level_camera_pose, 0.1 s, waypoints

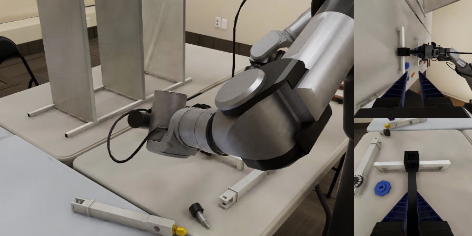R 156 608 1079, -48 67 -56, -76 -1 65, 22. L 80 491 900, 32 48 82, 31 -87 39, 33. Camera 640, 0 45 89, 100 0 0
R539652520452567444424499565022 L520623475532548582531413539033

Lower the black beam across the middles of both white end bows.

R539653520452568444424500565000 L520623475533548582531413539033
